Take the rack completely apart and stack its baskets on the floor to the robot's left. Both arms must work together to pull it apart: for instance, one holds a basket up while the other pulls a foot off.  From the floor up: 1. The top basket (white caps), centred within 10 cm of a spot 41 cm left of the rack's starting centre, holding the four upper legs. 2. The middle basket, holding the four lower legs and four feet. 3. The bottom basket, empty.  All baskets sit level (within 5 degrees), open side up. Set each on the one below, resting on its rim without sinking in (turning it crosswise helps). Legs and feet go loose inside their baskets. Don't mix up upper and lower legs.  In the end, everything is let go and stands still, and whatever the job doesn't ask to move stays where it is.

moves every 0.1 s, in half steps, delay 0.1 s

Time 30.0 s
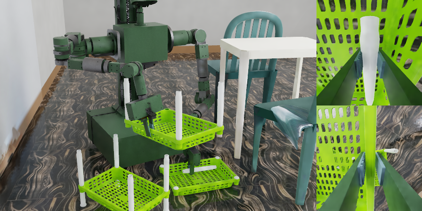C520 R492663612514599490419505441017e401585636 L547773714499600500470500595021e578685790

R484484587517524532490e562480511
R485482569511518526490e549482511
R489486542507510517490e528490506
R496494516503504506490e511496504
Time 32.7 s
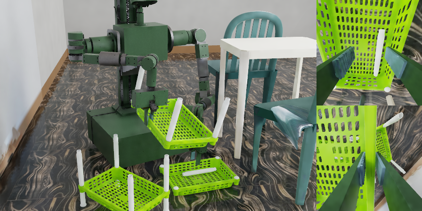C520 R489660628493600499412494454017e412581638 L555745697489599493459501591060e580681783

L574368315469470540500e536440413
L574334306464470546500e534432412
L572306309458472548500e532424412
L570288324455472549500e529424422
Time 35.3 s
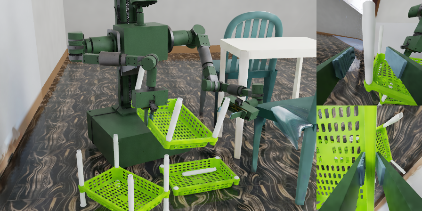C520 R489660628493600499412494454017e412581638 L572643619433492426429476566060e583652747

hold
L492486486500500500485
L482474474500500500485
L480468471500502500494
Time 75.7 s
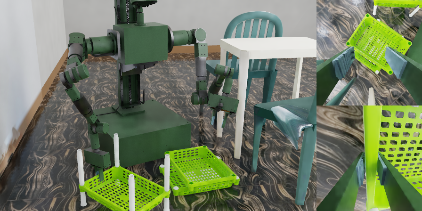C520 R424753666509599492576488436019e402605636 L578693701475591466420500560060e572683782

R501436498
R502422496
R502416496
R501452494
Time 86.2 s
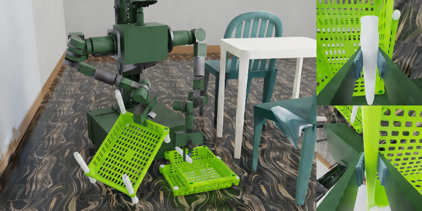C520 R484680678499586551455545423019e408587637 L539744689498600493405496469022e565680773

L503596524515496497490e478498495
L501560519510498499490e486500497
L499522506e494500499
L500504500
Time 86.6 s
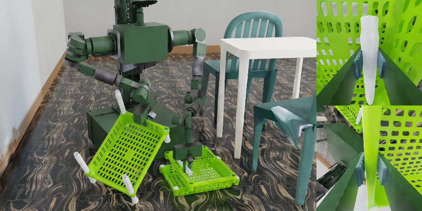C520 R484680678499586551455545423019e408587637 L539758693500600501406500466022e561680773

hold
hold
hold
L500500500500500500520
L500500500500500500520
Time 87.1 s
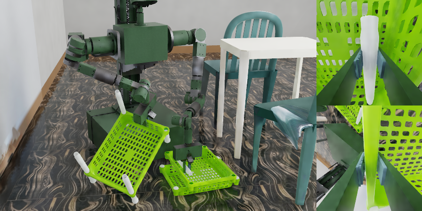C520 R484680678499586551455545423019e408587637 L539758693500600501406500466028e561680773

L500500500500500500513
hold
hold
hold
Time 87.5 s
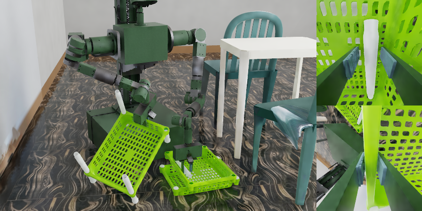C520 R484680678499586551455545423019e408587637 L539758693500600501406500466041e561680773

L496452498497502501500
L494404499
L487400495485510506518
L479416493475516509518
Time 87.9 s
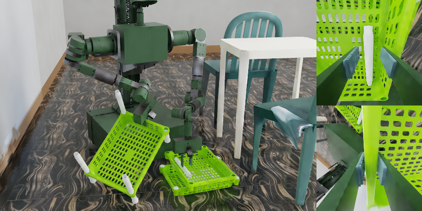C520 R484680678499586551455545423019e408587637 L537742691497600494405496470054e563681775

L474438493472518510505
L473456495472520510500
L473458492469520511500
L474460493469520511500
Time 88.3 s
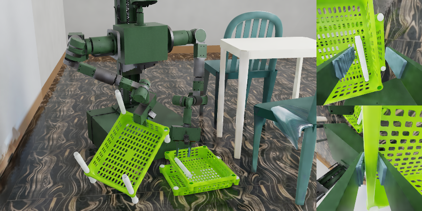C520 R484680678499586551455545423019e408587637 L531730689487596474402484487059e567685783

L474460493470520509500
L473460495470520509500e505516549
L472460494469520511500e501516548
L472460494471518512500
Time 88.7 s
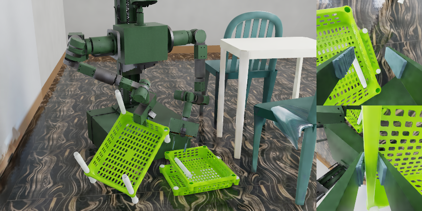C520 R484680678499586551455545423019e408587637 L525721687475586455403476507059e571687792

L474458493471518512500
L474458493469520511500
L473460495470520509500e511506538
L472460494472520510500e507506533
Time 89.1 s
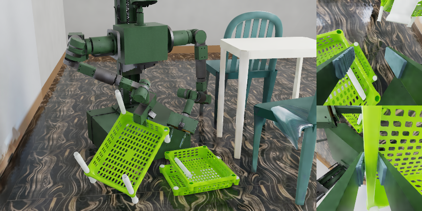C520 R484680678499586551455545423019e408587637 L519711685461571441408473528059e575689801

L472460494471520512500
L474458493471520512500
L485478499483510507500
L498496499e497502505
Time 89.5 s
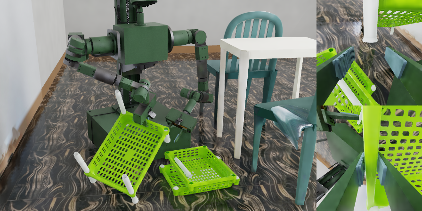C520 R484680678499586551455545423019e408587637 L515704684449557435414473544059e578689805

hold
hold
hold
hold
L494500490500500500485
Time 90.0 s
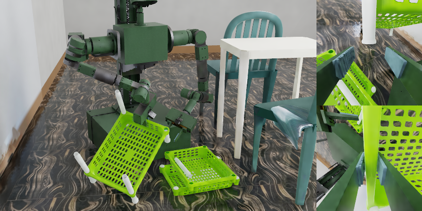C520 R484680678499586551455545423019e408587637 L514704684449556434414473544059e578689805

L489498478499500502485
L487498474497500501495
L491498484
L492498482
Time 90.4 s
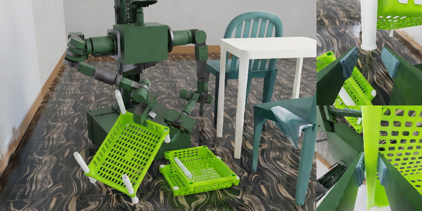C520 R484680678499586551455545423019e408587637 L512704680449555434414473544046e576689802

L488500475499500502500e474502486
L485498474e469502486
L489498483499500502500
L497498494497500501460
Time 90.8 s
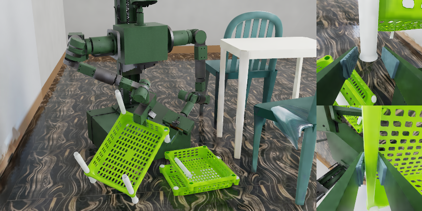C520 R484680678499586551455545423019e408587637 L510704675448554434415473545046e572689800

L501500498498500499460
L500500500500500500470
L500500500500500500473
L500500500500500500473
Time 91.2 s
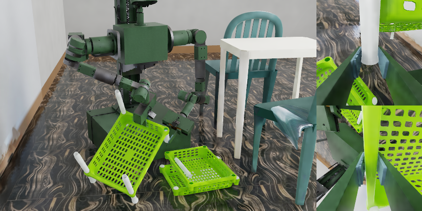C520 R484679678498586551455545423019e408587637 L510704675448554433415474545027e572689800

L500500500500500500473
L506510501495500493490
L514520503492502485490
L516524504492504482490
L511518504492504485490
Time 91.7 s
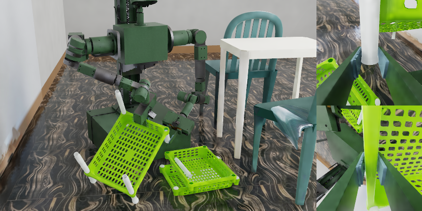C520 R484680678499586551454545423019e408587637 L511704674451553430413481546027e570690802

L511520506494494481490
L517528507494482474490
L511524508498486483490e427514533
L510524510501484482490e414510533
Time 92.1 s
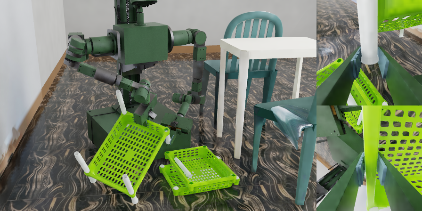C520 R485680678499586551454545423019e408587637 L512706675463554424408493540028e561692807

L518528510500476475490
L517534514502472476490
L512522511497470480490
L502512508500482488490
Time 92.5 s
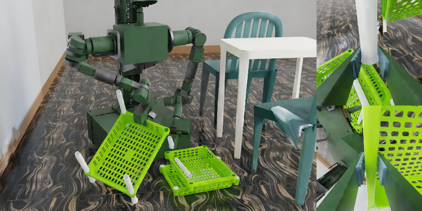C520 R484680678499586551455545423019e408587637 L517714678491560420403512520028e545692813

L534476514508494502490
L575444518512494507490e552506476
L548466512507496504490e539504483
L511490501
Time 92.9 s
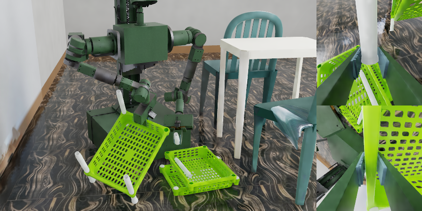C520 R484680678499586551455545423019e408587637 L527708680493564423402509516028e543692813

hold
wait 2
L504510497504500502490e507500492
L510536490513498505490e514498474
L519566481526492512490e523494449
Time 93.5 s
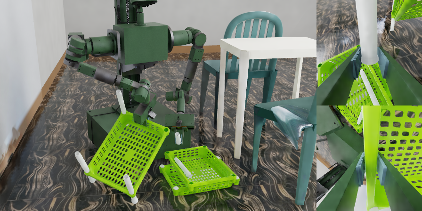C520 R484680678499586551455545423019e408587637 L527712680492567426401506516028e546692809

L530588478534488516490e531490430
L539592478542486518490e536484417
L546590482548480524490e540476406
L543574487547478526490e540470406
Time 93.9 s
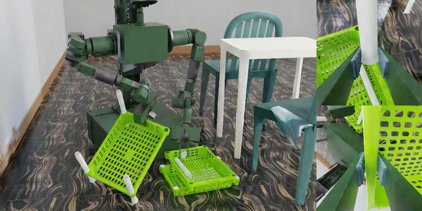C520 R484680678499586551455545423019e408587637 L535733676488586450401487503028e553689794

L538554493547478526490e541466408
L530532496543478526490e535462414
L522512498537480525490e529464429
L509500500527486522490e521470448
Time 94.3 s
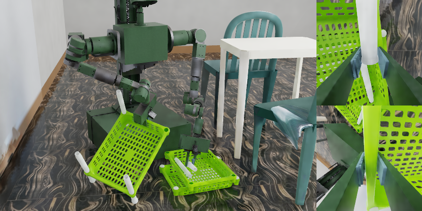C520 R484680678499586551455545423019e408587637 L541741677476594477407471480028e560682778

L504496497514492512490e514482471
L501498498505496503490e504492489
hold
hold
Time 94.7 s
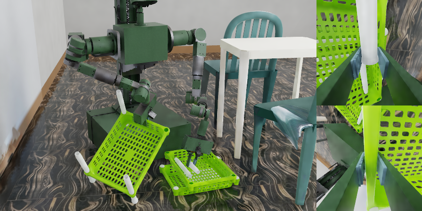C520 R484680678499586551455545423019e408587637 L542741676472594482409468474028e563679772

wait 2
L501510498e502498496
L503534495505500503490e507492488
L506558494509498505490e512484477
L511570497511496506490e513482475
